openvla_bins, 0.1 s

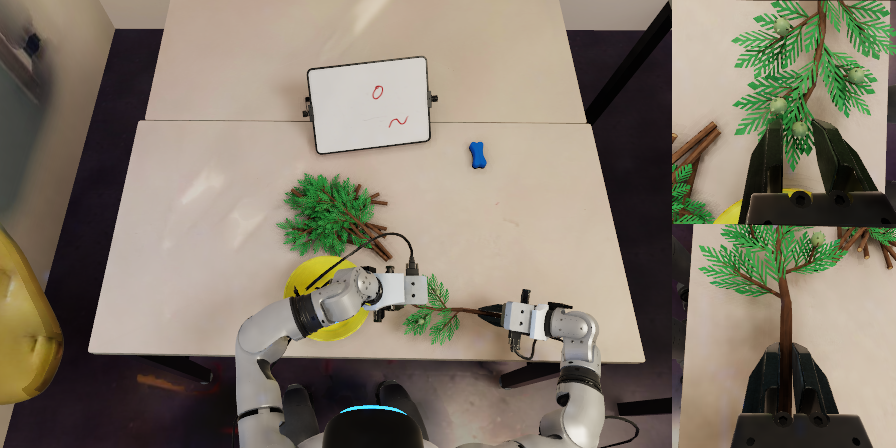R 291 175 942, -77 -3 63, 16 -98 15, 9. L 125 143 933, 52 22 82, 0 97 -25, 22. Camera 1008, -1 -40 -92

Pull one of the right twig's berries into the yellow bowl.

128 128 128 128 128 128 0 128 128 128 128 128 128 70
